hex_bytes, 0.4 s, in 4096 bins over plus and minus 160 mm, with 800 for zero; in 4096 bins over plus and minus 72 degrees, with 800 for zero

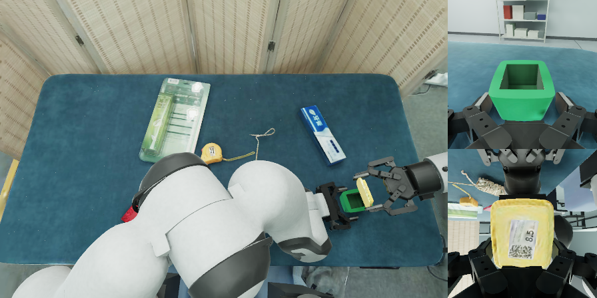R 348 670 152, -91 36 -18, 19 -3 -98, 72. L 394 857 160, 93 32 19, 20 0 -98, 85. Camera 870, -1 93 38, 100 1 0

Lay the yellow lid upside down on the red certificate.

75E7D78607FA5D57FDA10A2F7A04567FC9437FA010
